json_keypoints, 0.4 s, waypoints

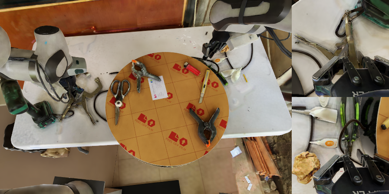R 628 -181 60, -13 19 -97, -56 80 23, 30. L 403 411 18, -23 11 -97, 40 92 1, 32. Camera 93 21 763, 41 8 -91, 9 -100 -5
{"right": {"points": [643.8, -204.5, 176.7, 642.0, -201.1, 54.2, 614.3, -161.3, 65.9]}, "left": {"points": [431.2, 398.5, 133.6, 413.9, 435.2, 17.7, 393.1, 387.6, 17.4]}}

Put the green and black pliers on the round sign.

{"right": {"points": [637.1, -198.4, 142.5, 635.1, -195.5, 20.0, 607.1, -155.3, 31.7]}, "left": {"points": [428.9, 395.1, 156.4, 404.9, 417.0, 40.5, 396.9, 398.7, 40.4]}}
